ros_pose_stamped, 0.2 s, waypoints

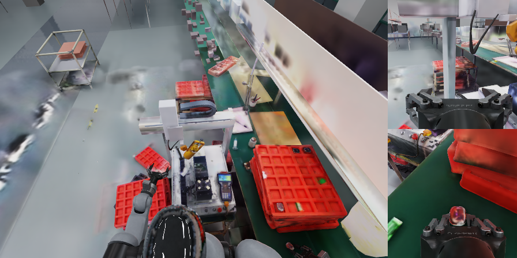R 113 -578 27, 50 37 -79, 59 -80 0, 34. L 540 215 192, 95 -16 -26, -17 -99 0, 102. Camera -61 -50 1282, 64 4 -76, 3 -100 -2
right_pose: {position: {x: 0.1127, y: -0.5777, z: 0.0273}, orientation: {x: -0.898, y: -0.295, z: -0.309, w: 0.102}}
right_gripper: {position: 0.0343}
left_pose: {position: {x: 0.5404, y: 0.2148, z: 0.1916}, orientation: {x: 0.790, y: -0.067, z: 0.607, w: 0.049}}
left_gripper: {position: 0.1018}

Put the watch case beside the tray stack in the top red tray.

right_pose: {position: {x: 0.1142, y: -0.5782, z: 0.0348}, orientation: {x: -0.898, y: -0.295, z: -0.309, w: 0.102}}
right_gripper: {position: 0.0220}
